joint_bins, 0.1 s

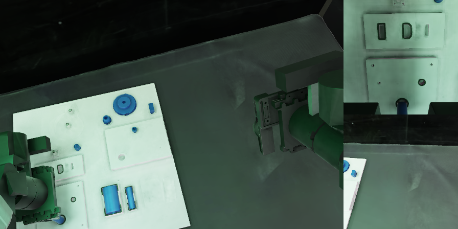R joints 1 72 71 -40 0 0, 340 -244 236, 76 1 -65, 2 -100 0, 73. L joints -5 110 84 -56 0 0, 347 219 66, 14 -2 -99, -9 -100 0, 13. Camera 182 -7 757, 41 -11 -91, -31 -95 -2

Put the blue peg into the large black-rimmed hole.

128 128 128 128 128 128 253 128 128 128 129 128 128 0
